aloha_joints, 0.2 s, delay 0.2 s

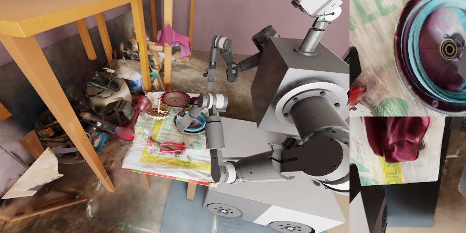R joints 134 -69 61 115 56 -137 -126, 286 -407 132, -3 0 -100, 3 -100 0, 86. L joints -113 -107 156 -98 -7 94 -46, 388 -1 104, 28 -38 -88, -47 -85 22, 86. Camera 292 624 744, 18 -71 -68, -97 -24 0
[-1.977, -1.861, 2.718, -1.704, -0.130, 1.646, -0.804, 1.00, 2.341, -1.198, 1.060, 2.006, 0.980, -2.388, -2.203, 1.00]

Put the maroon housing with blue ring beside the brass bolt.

[-1.974, -1.858, 2.721, -1.689, -0.123, 1.626, -0.801, 0.69, 2.341, -1.198, 1.060, 2.006, 0.980, -2.387, -2.203, 1.00]
